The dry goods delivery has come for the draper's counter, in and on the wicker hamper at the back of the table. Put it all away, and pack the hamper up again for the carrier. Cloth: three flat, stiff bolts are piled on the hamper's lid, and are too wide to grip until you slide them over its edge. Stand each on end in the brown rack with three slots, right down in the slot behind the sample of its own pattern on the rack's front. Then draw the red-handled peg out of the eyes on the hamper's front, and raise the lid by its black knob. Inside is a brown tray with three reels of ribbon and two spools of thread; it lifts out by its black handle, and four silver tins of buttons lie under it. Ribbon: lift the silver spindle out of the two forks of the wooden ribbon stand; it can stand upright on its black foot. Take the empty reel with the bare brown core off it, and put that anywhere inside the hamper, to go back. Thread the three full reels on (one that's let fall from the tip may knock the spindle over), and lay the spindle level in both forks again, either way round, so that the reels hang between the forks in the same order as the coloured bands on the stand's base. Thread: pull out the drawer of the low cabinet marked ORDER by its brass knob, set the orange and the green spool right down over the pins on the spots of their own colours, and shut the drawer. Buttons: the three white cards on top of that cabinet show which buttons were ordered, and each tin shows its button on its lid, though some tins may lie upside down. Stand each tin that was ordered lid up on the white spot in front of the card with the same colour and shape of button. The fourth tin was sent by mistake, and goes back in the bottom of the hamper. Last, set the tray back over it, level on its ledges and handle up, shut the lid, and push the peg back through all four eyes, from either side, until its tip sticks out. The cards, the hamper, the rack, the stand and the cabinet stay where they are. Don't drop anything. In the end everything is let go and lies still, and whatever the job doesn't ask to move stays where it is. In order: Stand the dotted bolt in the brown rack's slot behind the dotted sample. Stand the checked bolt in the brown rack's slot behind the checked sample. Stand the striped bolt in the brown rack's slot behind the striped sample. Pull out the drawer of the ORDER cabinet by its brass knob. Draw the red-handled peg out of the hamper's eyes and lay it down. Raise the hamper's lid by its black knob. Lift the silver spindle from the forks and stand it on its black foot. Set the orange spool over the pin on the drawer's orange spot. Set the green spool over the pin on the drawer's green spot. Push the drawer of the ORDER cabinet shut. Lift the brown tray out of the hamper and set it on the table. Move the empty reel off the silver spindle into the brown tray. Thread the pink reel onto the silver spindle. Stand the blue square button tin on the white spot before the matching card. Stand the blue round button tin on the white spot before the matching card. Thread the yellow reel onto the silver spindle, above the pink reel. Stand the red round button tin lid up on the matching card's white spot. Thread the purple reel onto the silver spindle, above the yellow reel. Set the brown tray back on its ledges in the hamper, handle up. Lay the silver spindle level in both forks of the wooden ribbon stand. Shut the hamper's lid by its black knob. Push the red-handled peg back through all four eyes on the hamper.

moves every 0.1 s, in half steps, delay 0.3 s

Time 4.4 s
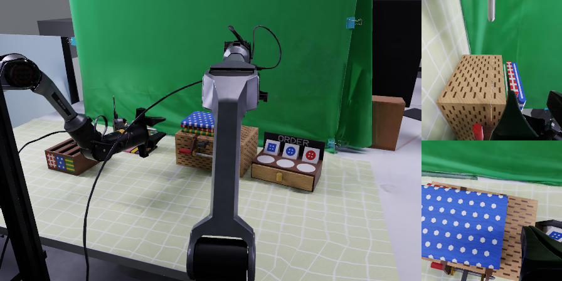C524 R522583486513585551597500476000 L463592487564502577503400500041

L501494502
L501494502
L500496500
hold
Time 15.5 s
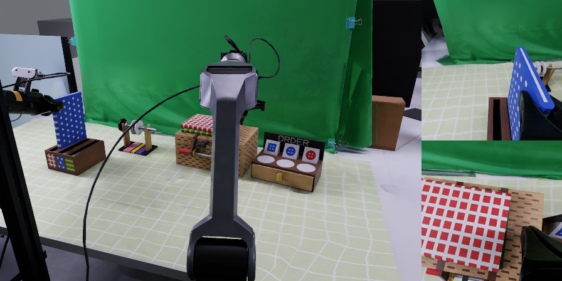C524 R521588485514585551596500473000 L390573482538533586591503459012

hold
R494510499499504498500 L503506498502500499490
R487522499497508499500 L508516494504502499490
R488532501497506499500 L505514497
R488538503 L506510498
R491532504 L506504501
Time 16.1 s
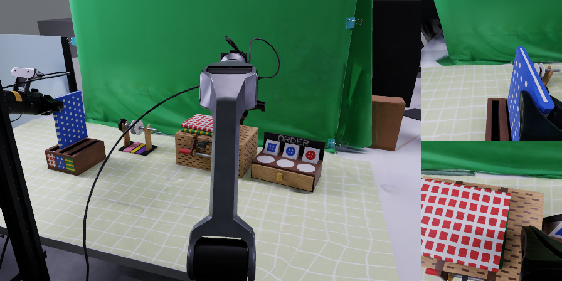C524 R521589485515585550596500472000 L391573482538532587591501459012

R492522506 L506502501
R493512505 L503504501
R493508505 L498504501499500503490
R495504503 L498506501
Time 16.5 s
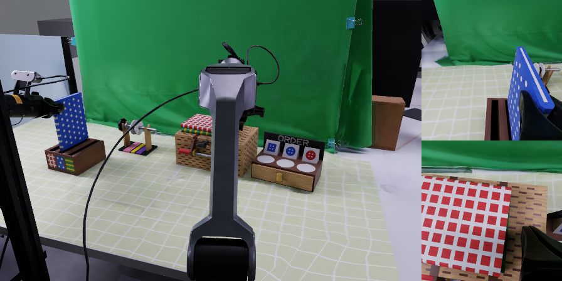C524 R521593485516586549595500469000 L391575482539530587591502459012

R498502504500500500500 L498510501
R489500505 L498514501
R481500508 L498514501
R475500513 L498516501
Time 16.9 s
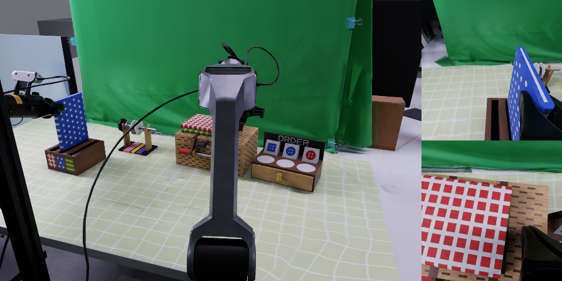C524 R521593485516585549595500469000 L391575482539530587591502459012

R470498513 L497520502
R470498513 L497514502
R471500510 L497508502
R472500509 L497502499
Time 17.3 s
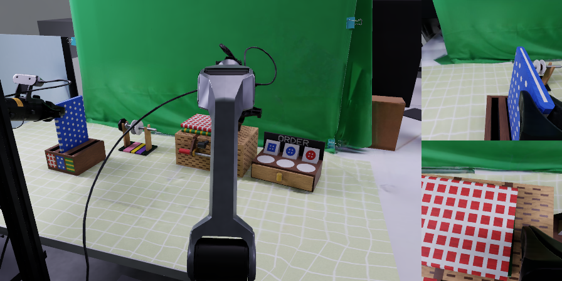C524 R518593486516585550595500469000 L391578482539531587591502458012

R471500510 L497502499
R469500512
R466502511 L498502501
R466502511
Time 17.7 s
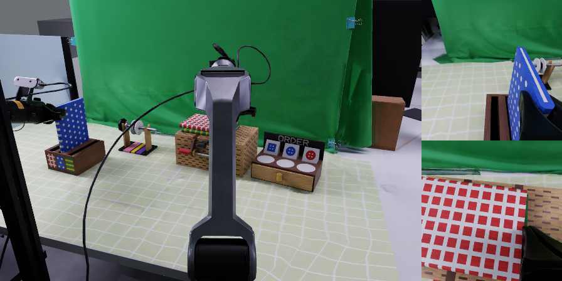C524 R515593488516585550595500469000 L391579482539531587591503458012

R466502511
R466502511
R470502509
R473502506
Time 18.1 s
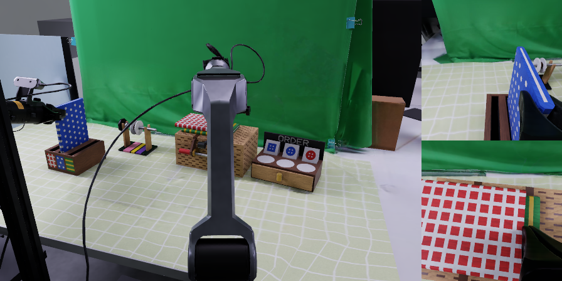C524 R511593490516585550595500469000 L391579482539531587591503458012

R476502507
R476502507
R475504505
R479504505
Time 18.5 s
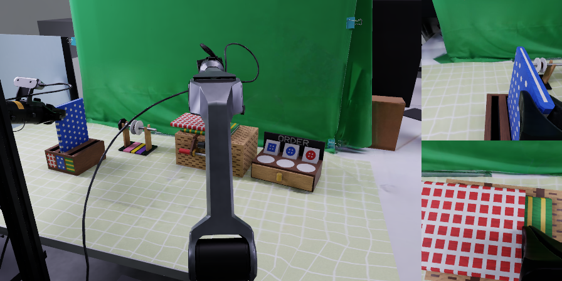C524 R508593492516585550595500469000 L391579482539531587591503458012

R485504503
R488504501
R490504500
R490502500
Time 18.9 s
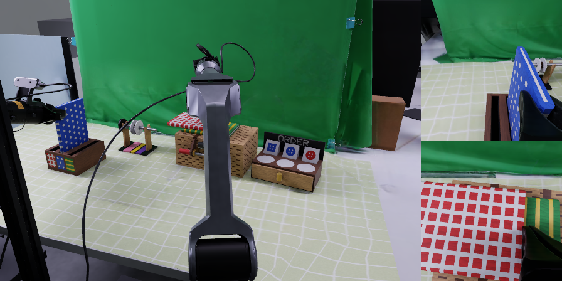C524 R505593493517585550595500469000 L391579482539531587591503458012

R490504500
R492502498
R494502499
hold
